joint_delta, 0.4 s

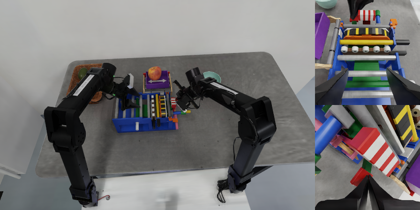R joints 18 102 76 -32 -14 -111, 416 -121 113, 39 35 -85, 61 59 52, 0. L joints -15 111 97 -61 45 70, 375 85 172, -2 -71 -71, -100 2 1, 61. Camera -134 23 865, 57 -4 -82, -8 -100 -1

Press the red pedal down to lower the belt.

R498512476523500497500 L500500500500500500499
